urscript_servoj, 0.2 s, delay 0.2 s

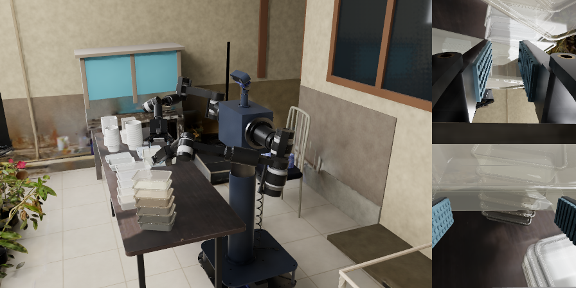R joints 10 50 -87 127 49 -38, 533 18 304, 21 79 -57, 97 -25 1, 84. L joints -11 34 -79 41 -67 58, 576 148 312, 19 -79 -58, 97 23 1, 24. Torso joints 135. Base. Camera 950 1790 1009, -36 -87 -34, -93 38 0
servoj([0.1680, 0.8701, -1.5229, 2.2220, 0.8547, -0.6664]) # right
rq_move(0) # right
servoj([-0.1996, 0.6013, -1.3856, 0.7190, -1.1719, 1.0061]) # left
rq_move(181) # left
set_torso([0.135])
set_base([0.000, 0.000, 0.0000])

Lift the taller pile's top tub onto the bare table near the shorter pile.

servoj([0.1493, 0.6298, -1.6002, 2.4158, 1.0521, -0.9885]) # right
servoj([-0.2330, 0.5788, -1.6538, 0.8086, -1.0088, 0.7771]) # left
rq_move(179) # left
set_base([0.000, 0.000, -0.0005])
